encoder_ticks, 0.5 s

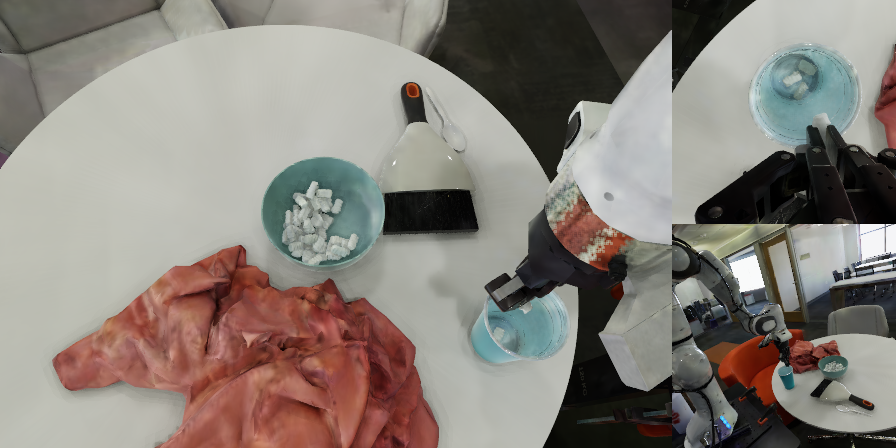R joints 4 2 -3 -153 -1 154 57, 414 5 155, -2 2 -100, 85 53 -1, 9. Camera 599 162 606, 3 -45 -89, -100 -7 0
2088,2073,2010,307,2041,3802,2701,9

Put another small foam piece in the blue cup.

2097,2036,2021,262,2019,3826,2692,0
